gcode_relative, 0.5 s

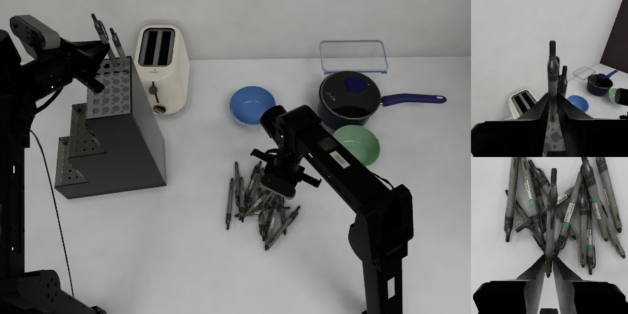R 347 -102 51, -13 7 -99, 51 86 0, 10. L 475 245 397, 75 -61 -24, -63 -78 2, 9. Camera 0 0 902, 44 1 -90, 0 -100 -1

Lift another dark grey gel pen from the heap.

T1 G91 G1 X11.8 Y21.9 Z54.5 A1.9 B-6.3 C-14.6 S0.0
T2 G91 G1 X0.0 Y0.7 Z-24.4 A0.0 B0.0 C0.0 S0.0
